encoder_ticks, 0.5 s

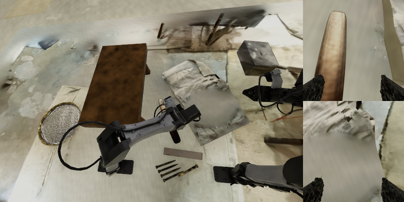R joints -26 92 78 -55 -37 -22, 366 -374 191, 52 41 -75, 16 -91 -38, 65. L joints -59 115 85 -47 -37 -83, 307 2 91, 61 15 -78, 42 -89 16, 64. Camera 47 15 765, 43 14 -89, 6 -99 -13
1752,3093,2934,1423,1628,1796,65,1377,3354,3019,1510,1624,1099,64

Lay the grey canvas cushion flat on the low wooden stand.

1723,3346,2962,1646,1337,1729,50,1421,3408,3091,1731,1499,1077,50
